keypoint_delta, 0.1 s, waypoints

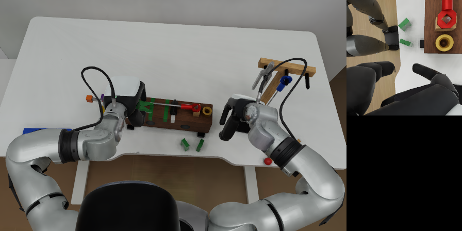R 187 734 338, -31 93 -20, 9 24 97, 29, tips -10 88 192, -11 134 195, -17 98 120, -37 101 116, -58 102 120. L -50 707 389, 26 93 26, 4 -28 96, 29, tips -6 81 198, -5 125 202, 5 92 125, 26 97 121, 46 100 126. Camera 868, 5 89 45, 100 -5 0

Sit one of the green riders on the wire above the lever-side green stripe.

R500499500500500496501502505t500501500i500500500 L503488516467508495466501529t500500500i500500500l500500500
